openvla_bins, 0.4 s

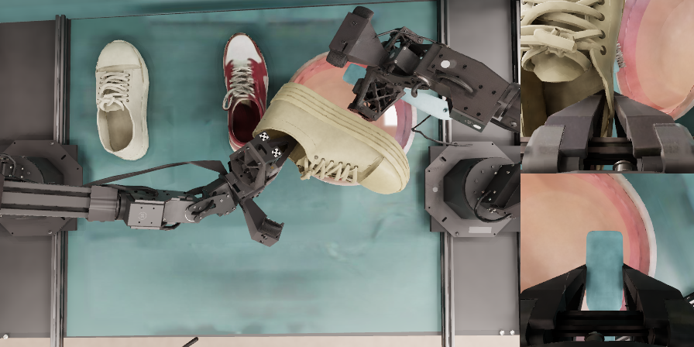R 195 -175 716, -16 -15 97, 49 -87 -5, 31. L 56 -54 652, 80 -51 32, -16 33 93, 3. Camera 854, 0 -3 -100

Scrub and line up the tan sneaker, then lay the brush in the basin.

128 128 137 128 129 127 0 128 128 128 128 128 128 0
